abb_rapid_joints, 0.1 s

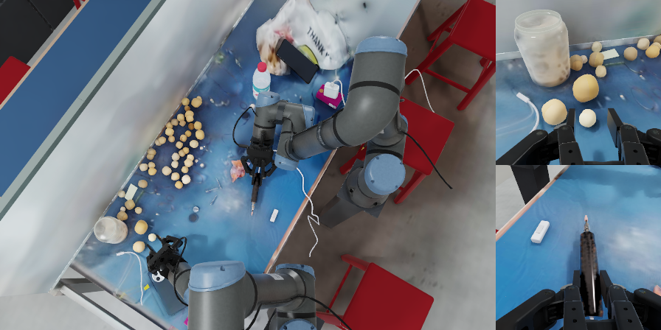R joints -73 -110 -136 -29 141 -98, 351 -93 34, -29 72 -63, 93 37 0, 24. L joints -60 -118 -148 43 56 26, 534 270 75, 80 -17 -58, -20 -98 0, 37. Camera 199 181 1413, 15 -22 -96, -86 -51 -2
T_ROB_R: MoveAbsJ [-72.8,-110.5,-135.8,-29.1,141.2,-97.7], vmax, fine, tool0;
T_ROB_R: g_MoveTo 23.6;
T_ROB_L: MoveAbsJ [-59.9,-118.1,-148.0,43.0,56.5,26.2], vmax, fine, tool0;
T_ROB_L: g_MoveTo 36.9;

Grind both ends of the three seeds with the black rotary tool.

T_ROB_R: MoveAbsJ [-72.8,-111.3,-136.0,-28.4,141.1,-97.7], vmax, fine, tool0;
T_ROB_R: g_MoveTo 0.2;
T_ROB_L: g_MoveTo 36.4;
